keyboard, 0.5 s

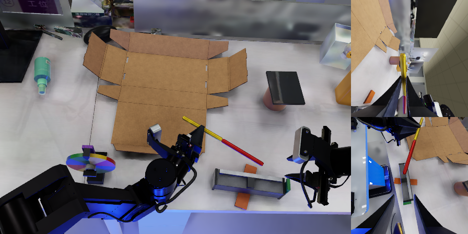R 313 684 284, -61 77 19, 27 -2 96, 39. L 112 700 378, 53 1 85, 0 -100 1, 10. Camera 857, 6 86 51, 100 -7 0

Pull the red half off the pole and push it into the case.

R> a30 r6 w3 e8 x7 L> x10
